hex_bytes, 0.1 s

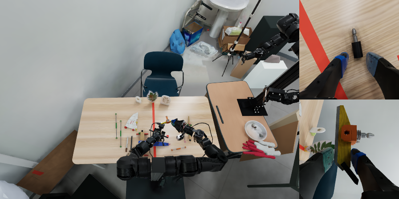R 168 1050 414, -86 9 50, -6 -100 7, 23. L 99 1317 427, 19 86 46, 92 1 -39, 27. Camera 1329, 1 87 50, 100 -1 0

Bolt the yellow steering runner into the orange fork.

800800800800800800FFF80F7FF80B800800800B55
